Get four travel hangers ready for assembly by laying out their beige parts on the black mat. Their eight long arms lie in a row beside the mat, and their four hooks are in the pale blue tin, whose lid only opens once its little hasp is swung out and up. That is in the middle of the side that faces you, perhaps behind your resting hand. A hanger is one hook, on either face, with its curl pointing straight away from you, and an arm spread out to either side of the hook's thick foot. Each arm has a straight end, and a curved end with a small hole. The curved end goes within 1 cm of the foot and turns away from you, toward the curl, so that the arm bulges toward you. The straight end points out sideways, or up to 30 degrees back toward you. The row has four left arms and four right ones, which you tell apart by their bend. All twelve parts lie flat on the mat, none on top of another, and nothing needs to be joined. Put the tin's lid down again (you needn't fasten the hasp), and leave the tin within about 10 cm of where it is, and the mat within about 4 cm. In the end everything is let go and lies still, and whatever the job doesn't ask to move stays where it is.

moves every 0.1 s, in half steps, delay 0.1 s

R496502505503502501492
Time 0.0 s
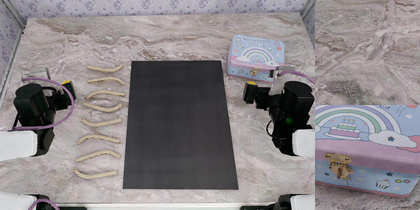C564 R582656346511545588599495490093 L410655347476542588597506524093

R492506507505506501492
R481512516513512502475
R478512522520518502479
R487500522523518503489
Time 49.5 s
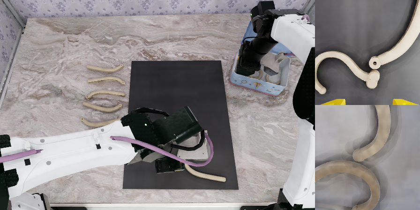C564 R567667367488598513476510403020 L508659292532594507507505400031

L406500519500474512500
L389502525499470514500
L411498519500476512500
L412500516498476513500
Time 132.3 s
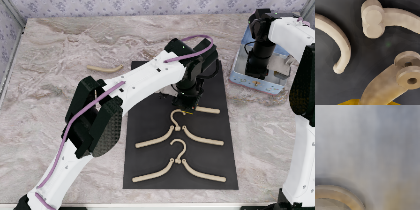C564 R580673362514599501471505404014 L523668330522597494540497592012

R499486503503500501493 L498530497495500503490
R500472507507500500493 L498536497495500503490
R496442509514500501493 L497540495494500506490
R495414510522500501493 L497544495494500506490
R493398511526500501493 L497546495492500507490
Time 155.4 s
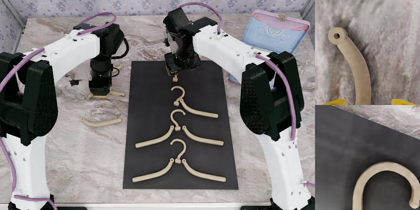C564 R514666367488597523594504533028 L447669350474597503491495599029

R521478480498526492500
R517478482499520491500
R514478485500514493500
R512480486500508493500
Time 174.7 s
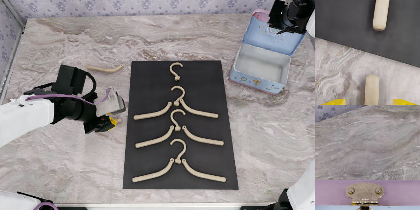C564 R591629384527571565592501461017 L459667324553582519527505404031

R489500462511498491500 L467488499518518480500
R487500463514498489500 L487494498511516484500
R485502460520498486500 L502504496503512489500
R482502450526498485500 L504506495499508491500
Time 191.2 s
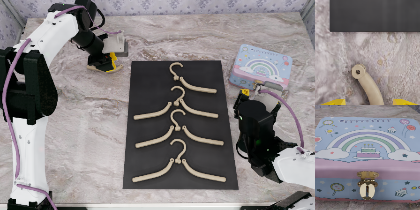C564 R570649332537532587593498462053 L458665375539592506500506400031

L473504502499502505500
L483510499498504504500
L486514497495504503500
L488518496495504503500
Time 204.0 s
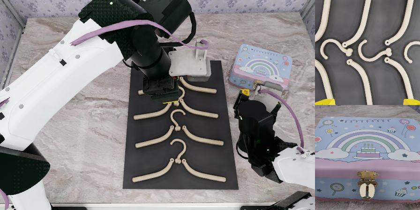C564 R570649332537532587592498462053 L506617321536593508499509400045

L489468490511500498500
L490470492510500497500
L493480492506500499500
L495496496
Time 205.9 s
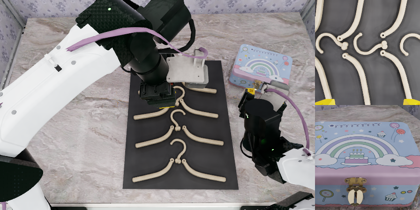C564 R575647332539532586591499459053 L505619319533594508497509400045

R541500487487488501500 L574560535511514484494
R536508486484486500500 L577556535513514483494
R533510485484484500500 L580556536512514481500
R516510488487484501500 L567536530510512482500
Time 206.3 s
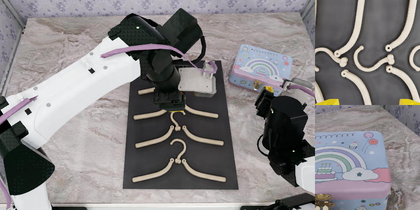C564 R585643330540534585590500457053 L512632322533594507492510401040

R505510492488484500500 L566538528510512482500
R499512494488484500500 L568540527510514482500
R504506495491488501500 L573554528508514481500
R502500496496490500500 L563544523507512484500
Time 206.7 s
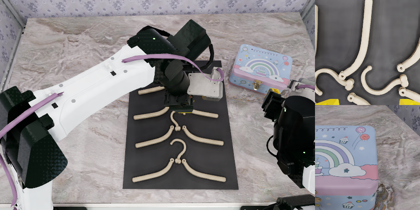C564 R588644329538538584592498460053 L519640325536593508488513402040

R495498499498490501500 L563546523507512484494
R489498502501490502500 L566544524507514484494
R491496501501492502500 L574552526508516481500
R494496501501494502500 L563540523506514483500
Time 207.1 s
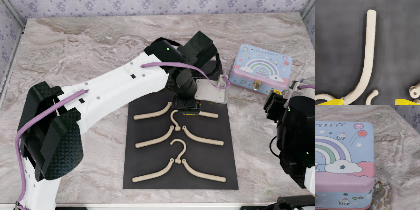C564 R589645329536540584592497461053 L525651327537593506484513402034

R494494501501494502500 L557530522506512483500
R496496500 L552518520507510484500
R496498500 L549520520505508485500
L547520516503508486500
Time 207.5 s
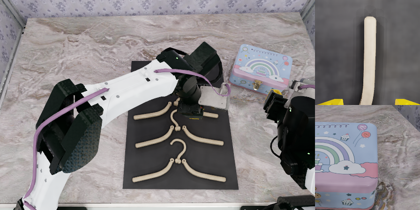C564 R588644329534540585593498463053 L528661328537593504480512403034

L543514516503508486500
L541500517505506485500
L538492517505506485500
L536490513505506485500
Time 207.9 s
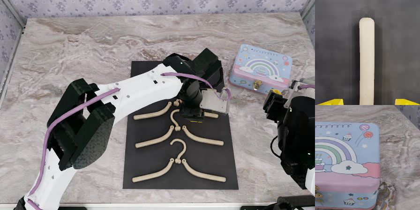C564 R588644329533540585593498464053 L530667329535593502479510403034

L533494513503504486500
L532498511503504489500
L530502510503504489500
L530500510503504489500
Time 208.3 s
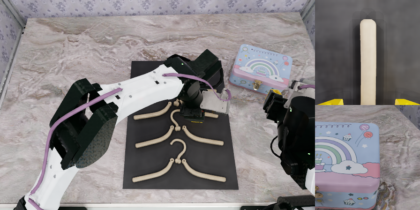C564 R588644329533540585593498464053 L530669329535594502479510403034

L530492510503504489500
L530488510504504488500
L530484510503504486500
L528484511503504486500
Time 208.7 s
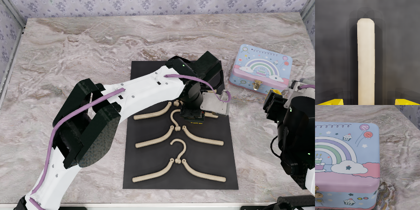C564 R588644329533540585593498464053 L530670329535594501479509403034

L528484511503504486500
L528484511504504488500
L525484511504504488500
L519488508502502492500
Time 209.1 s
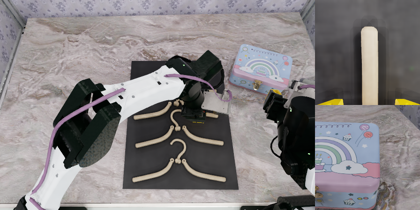C564 R588644329533540585593498464053 L532669329537593502478511403034

L509494504
L504498502
hold
hold
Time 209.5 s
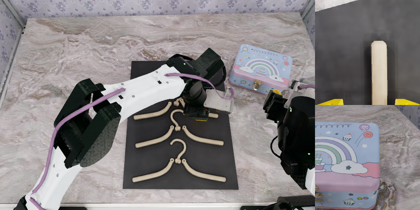C564 R588644329533540585593498464053 L534668330540592502477512403034

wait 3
L496512498499500503500
L493524497498500504500
L493530497497500507500
L492530495497500507500
L492528495497500507500
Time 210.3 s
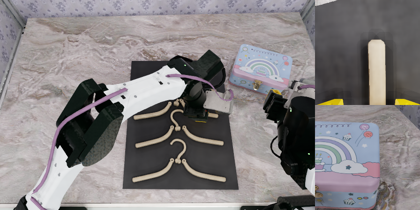C564 R588644329533540585593498464053 L534671330539592501477510403034

L493522497
L493520497498500504500
L492522495
L493514497498500504466
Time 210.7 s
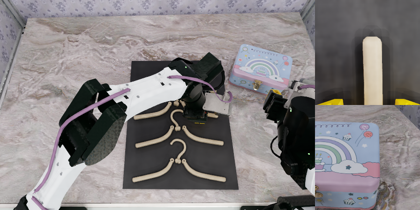C564 R588644329533540585593498464053 L534673329538593500477509403034

L496506498499500503466
L497498499501500502488
L497490499503500501489
L498476501503500498489
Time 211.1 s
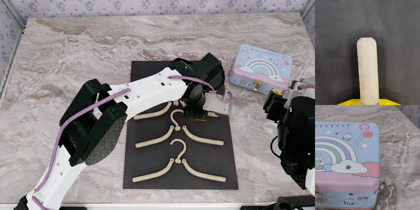C564 R588644329533540585593498464053 L534673329538592500477509403011

L500462504507500496489
L504436502505500492490
L508410502503500489490
L508420498496502493490
L503440489487502498490
L491464485486502504490
L479498477485500509490
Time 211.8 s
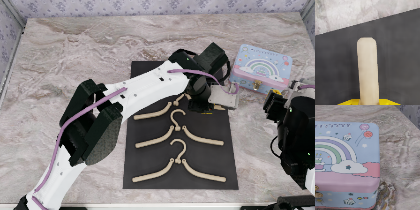C564 R588644329533540585593498464053 L538663331544590501477512404011

L473526474483500515490
L473536479485500514490
L475534482487500513490
L479528485488500512490
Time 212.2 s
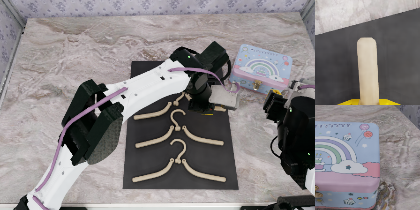C564 R588644329533540585593498464053 L538665330542591497476508403011

L482520485490500511490
L483514487492500510490
L482508490492498507490
L482504490494498506490
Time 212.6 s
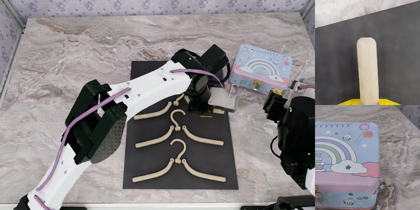C564 R588644329534540585593498464053 L537667329540591495475505403012

L484504489494498506490
L484504489494500506490
L485504490494498506490
L486502492494500506490
L490502492
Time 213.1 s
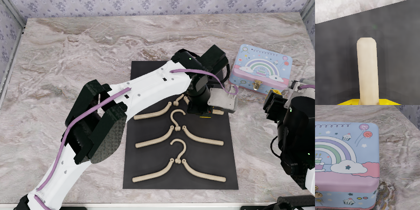C564 R588644329534540585593498464053 L536668329539592494475504403012

L492500495
hold
hold
hold
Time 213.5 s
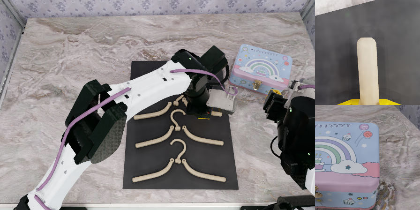C564 R588644329534540585593498464053 L535668327537592492475502403012

hold
L502498503
L502498503
L505498504
L506498506
L506498506
L506498506
L505500504
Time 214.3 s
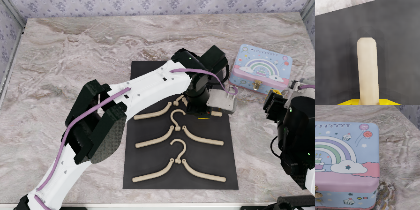C564 R588644329534540585593498464053 L535668327537592492475501403012

L506500506
L505502504
L502504503
L497522499498500504490
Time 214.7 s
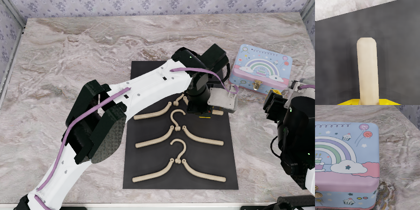C564 R588644329534540585593498464053 L536667328538592493475502403011

L496532498
L495534496496500505490
L495530496
L495528496496500505490
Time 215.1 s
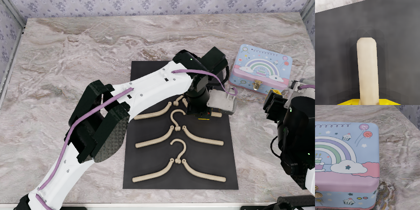C564 R588644329534540585593498464053 L535670328536593491475500403011

L495528496
L499508498500500500521
L504482502504500495521
L505464504506500494517
